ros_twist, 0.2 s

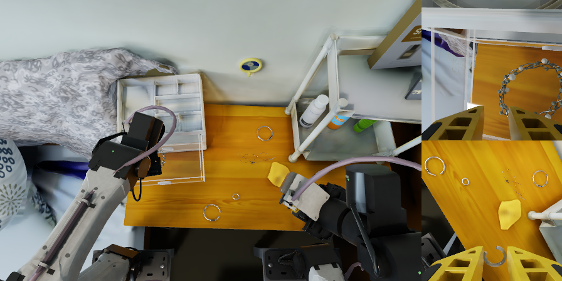R 142 -175 235, 40 29 -87, 83 -51 22, 18. L 256 197 125, 27 20 -94, 15 -98 -16, 19. Camera 68 13 807, 34 0 -94, -1 -100 0

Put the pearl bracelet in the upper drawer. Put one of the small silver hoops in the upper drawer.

right_twist: {linear: {x: 0.015, y: 0.275, z: 0.019}, angular: {x: -0.16, y: -0.11, z: 0.59}}
right_gripper: {position: 0.013}
left_twist: {linear: {x: -0.054, y: -0.003, z: 0.220}, angular: {x: -0.10, y: 0.03, z: -0.06}}
left_gripper: {position: 0.019}
